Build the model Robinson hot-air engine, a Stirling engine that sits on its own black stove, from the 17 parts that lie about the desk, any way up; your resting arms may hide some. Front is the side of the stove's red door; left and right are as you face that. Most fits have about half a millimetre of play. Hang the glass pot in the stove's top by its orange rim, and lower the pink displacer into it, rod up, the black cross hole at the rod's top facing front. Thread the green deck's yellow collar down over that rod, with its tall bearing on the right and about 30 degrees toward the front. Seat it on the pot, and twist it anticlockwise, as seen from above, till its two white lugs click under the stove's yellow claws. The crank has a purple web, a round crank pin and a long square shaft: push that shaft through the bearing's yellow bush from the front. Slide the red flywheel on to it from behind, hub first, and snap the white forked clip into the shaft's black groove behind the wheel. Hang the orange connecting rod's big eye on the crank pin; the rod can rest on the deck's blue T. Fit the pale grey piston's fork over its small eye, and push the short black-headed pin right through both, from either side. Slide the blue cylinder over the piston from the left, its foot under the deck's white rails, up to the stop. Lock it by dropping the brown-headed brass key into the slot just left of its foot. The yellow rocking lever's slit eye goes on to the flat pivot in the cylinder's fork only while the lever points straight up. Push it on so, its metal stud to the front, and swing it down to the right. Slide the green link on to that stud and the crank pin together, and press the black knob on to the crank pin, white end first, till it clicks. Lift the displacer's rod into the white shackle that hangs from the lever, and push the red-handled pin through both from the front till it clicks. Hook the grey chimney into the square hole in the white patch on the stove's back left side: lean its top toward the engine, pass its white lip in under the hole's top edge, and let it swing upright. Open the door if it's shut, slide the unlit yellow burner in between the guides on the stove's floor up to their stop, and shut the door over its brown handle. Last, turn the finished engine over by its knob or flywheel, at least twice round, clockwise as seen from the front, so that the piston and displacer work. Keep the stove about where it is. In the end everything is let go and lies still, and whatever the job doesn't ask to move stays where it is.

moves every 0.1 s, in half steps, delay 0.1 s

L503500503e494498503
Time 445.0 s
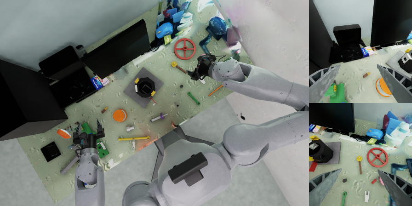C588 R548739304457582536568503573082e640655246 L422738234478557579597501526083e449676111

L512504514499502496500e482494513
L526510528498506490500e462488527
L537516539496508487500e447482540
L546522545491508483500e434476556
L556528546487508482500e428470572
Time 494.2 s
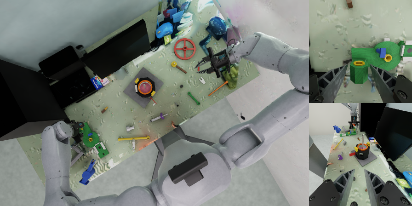C588 R550728293422557475470500595021e612628266 L396776220501600500552500414051e421675157

L500500500500500503460
L503500500500500500464
L501500499499500499467
L500500497500500500467
L500500500500500500467
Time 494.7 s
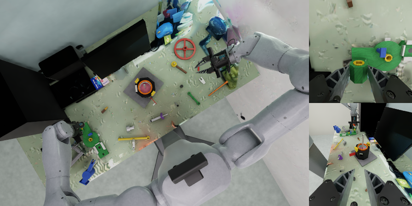C588 R550728293422557475470500595021e612628266 L396776220500600500551500414034e421675156

hold
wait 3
L500482500e501494493
L500448500e501484482
L497436503e501480479
L494460506e501488487
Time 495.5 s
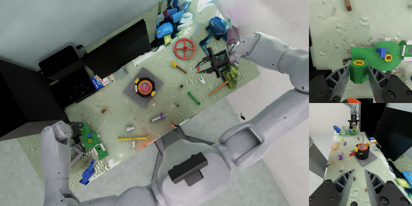C588 R550728293422557475470500595021e612628266 L397769220500600499551499414034e421674155

L497486503
L499496501
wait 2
L507494515503504497490e499500504
L533486555508516494490e496500524
L570470609514532488490e492500551
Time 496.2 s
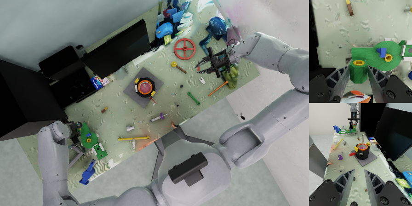C588 R550728293422557475470500595021e612628266 L398767222501600501549500413034e421673156

L607448651520550486490e493498579
L637424675522564486490e494488601
L662404677522576488490e502472619
L681386664520586494490e513454630
L689374636517590500490e527436633
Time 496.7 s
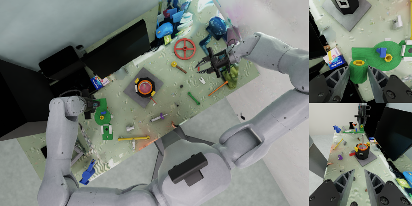C588 R550728293422557475470500595021e612628266 L435747264519597512491514401034e422667180

L688374605513592507490e542418627
L675384569510590515490e555408615
L658396541507586521490e568402599
L632416516503578525490e575404581
L605434501500566528490e577412564
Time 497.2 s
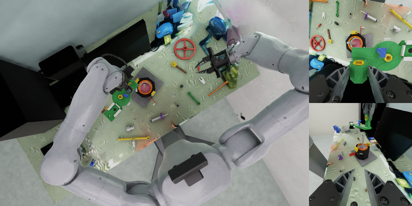C588 R550728293422557475470500595021e612628266 L474722280516599505428515433034e432649206

L576452493498552525490e570428546
L552468492499540521490e556446529
L527482495500522514490e536468515
L508492497499508507490e514486505
hold
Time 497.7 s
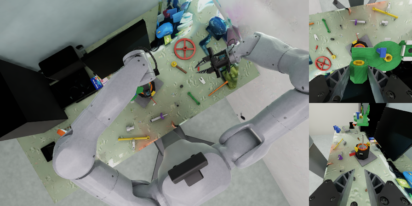C588 R550728293422557475470500595021e612628266 L489712279500600501407500463034e446635216

hold
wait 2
L519512515e516506518
L566540544e555524556
L607566559e586542581
L600560544e579538565
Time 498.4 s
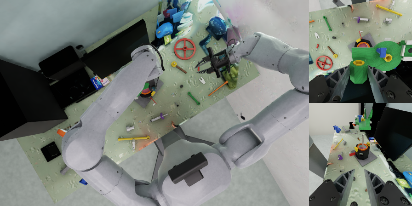C588 R550728293422557475470500595021e612628266 L500719286499600501407500463034e453637222

L551530519e540520531
L511508505
hold
hold
hold
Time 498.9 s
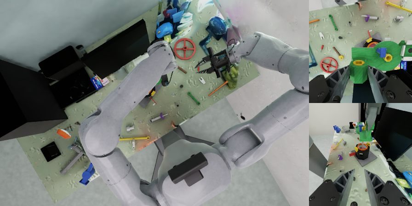C588 R550728293422557475470500595021e612628266 L507722289499600500407499463034e461641228

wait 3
L500502500501500499490
L500504500503498497490
L501508499
L501512499e510484498
L501512499e513482498
L497508500
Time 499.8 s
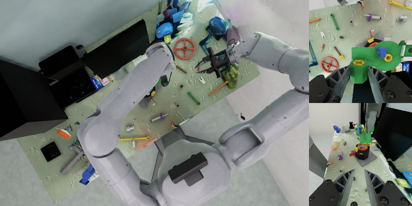C588 R550728293422557475470500595021e612628266 L507725289501600501408501462034e461641228

L501510499
L501512499
L503510497
L503504497e507490498
Le507490498
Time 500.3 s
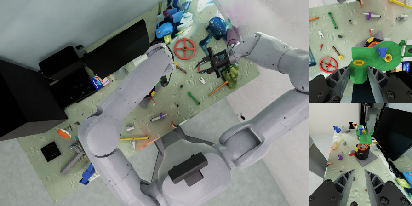C588 R550728293422557475470500595021e612628266 L507727289501600501408502462034e461640228

hold
hold
hold
L501506499
L501514499
L501518499
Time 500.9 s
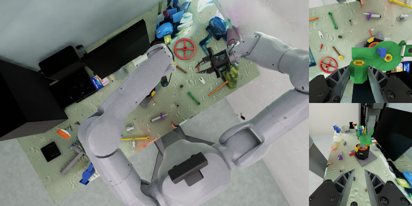C588 R550728293422557475470500595021e612628266 L507727289500600502407501462034e462639228

L500520497
L500520497
L501520499
L501524499
L501530499
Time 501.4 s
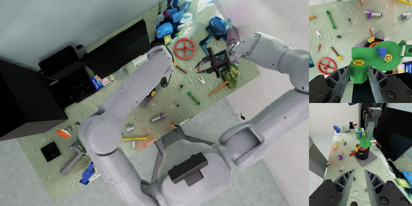C588 R550728293422557475470500595021e612628266 L507732289500600502407501463034e462642229

L501532499
L501532499
L500532500
L500532500
L500530500
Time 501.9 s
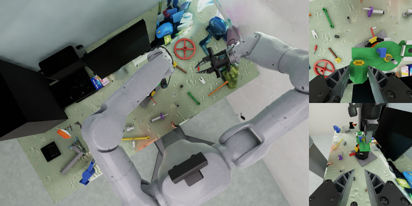C588 R550728293422557475470500595021e612628266 L507740289501600502407501463034e463645231

L500524500
L500520500
L500512500
L501510499
L501512501
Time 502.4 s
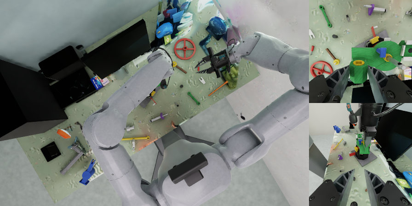C588 R550728293422557475470500595021e612628266 L507743289501600502407501463034e463648231

L500514500
L500514500
L500514500
L500510500
L500504500
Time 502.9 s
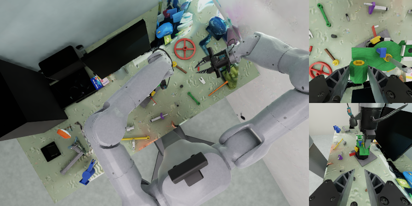C588 R550728293422557475470500595021e612628266 L507746289501600501407501463034e463649232

hold
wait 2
L501506501
L501510501
L501510499
L501510499
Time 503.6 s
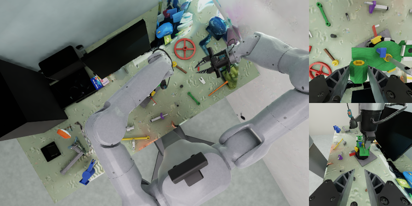C588 R550728293422557475470500595021e612628266 L507748289501600502407501462034e464650232

L500510500
L500512500
L500506500
hold
hold
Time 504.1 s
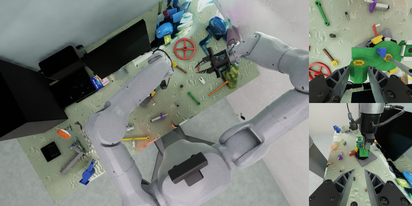C588 R550728293422557475470500595021e612628266 L507749289501600502407501462034e464651233

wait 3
L497502506500490500490
L492502511500480500490
L489502514500476500490
L489502514500476500490
L487502513500476500490
L486502514500474500490
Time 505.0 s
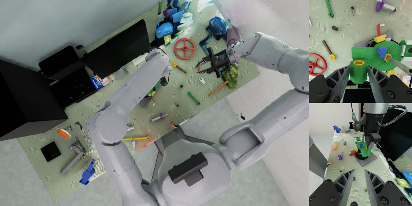C588 R550728293422557475470500595021e612628266 L505749292500600502417501444034e464652233

L485502513500474500490
L486502512500476500490
L486502512500478500490
L487502510500482500490
L489502509500484500490
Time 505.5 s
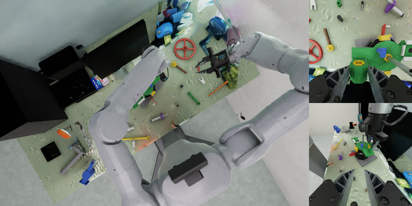C588 R550728293422557475470500595021e612628266 L501749295500600501430501429034e465654233

L489502506500484500490
L489502506500484500490
L489502506500484500490
L492502506501490499490
L496500504
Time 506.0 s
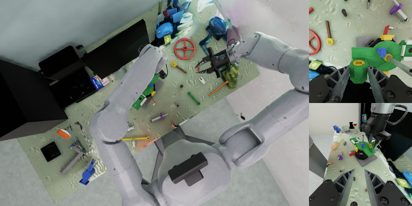C588 R550728293422557475470500595021e612628266 L499749296499600501439500421034e465655233

L497500503
L497502503
L497502503
L497500503
L497500503
L497502503
L497502503
L497502503
L497502503
L497502503
L497502503
L497502503
L497502503500498500514
L497502503500498500514
L497500503501498501511
hold
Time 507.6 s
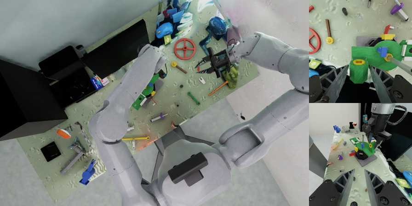C588 R550728293422557475470500595021e612628266 L499750297499600501440501420046e464655233

hold
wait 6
L500478500e497488497
L499440501e491468492
L499428504e491462489
L497458506e494476492
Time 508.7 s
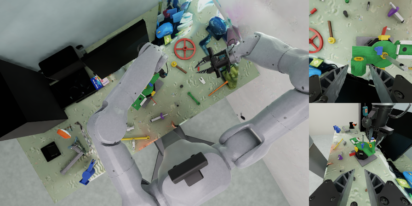C588 R550728293422557475470500595021e612628266 L499743296499600501440500420046e464652233

L499488501
hold
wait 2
L492500500500498500500e494498497
L473496499501494501500e486494492
L445488499501488501500e473488485
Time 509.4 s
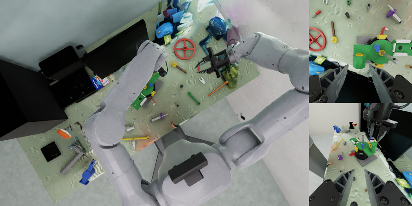C588 R550728293422557475470500595021e612628266 L497739297499600502441501419046e461648231

L417480497503482503500e460482475
L390476493501478504500e450476465
L372470485501474504500e441474457
L357466472503468503500e434470444
L348462458504464501500e428468430
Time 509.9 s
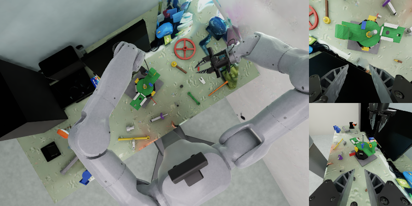C588 R550728293422557475470500595021e612628266 L469733293496600503459501409046e449643221

L342460444503462500500e427470418
L345460430503458497500e429474406
L350464416504456493500e431478394
L366470403505456489500e435484381
L381476393505454486500e443494372
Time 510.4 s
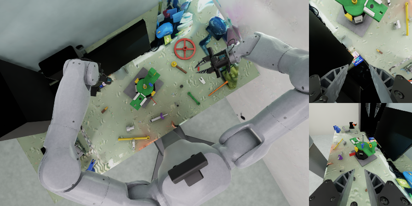C588 R550728293422557475470500595021e612628266 L435724277498600504490504401046e434638200

L402484385507454482500e451506366
L425494385510456476500e461518362
L450506388512458473500e471530363
L473514396512460470500e482544366
L497518408514464466500e492558376
